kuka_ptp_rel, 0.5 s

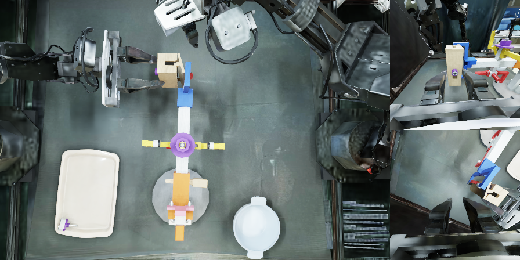R joints -31 38 -54 10 119 -144, 209 -42 216, -25 -13 -96, -48 88 0, 27. L joints 38 7 50 44 -66 -22, 154 46 173, -2 -100 -2, -100 2 1, 37. Camera -3 -2 699, 7 -5 -100, 0 -100 5

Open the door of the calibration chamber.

R: PTP_REL {A1 0.08, A2 -0.08, A3 0.20, A4 0.00, A5 -0.13, A6 0.06}
R: GRIP(27.7)
L: PTP_REL {A1 -0.02, A2 -0.10, A3 0.11, A4 -0.01, A5 0.02, A6 -0.01}
L: GRIP(0.0)
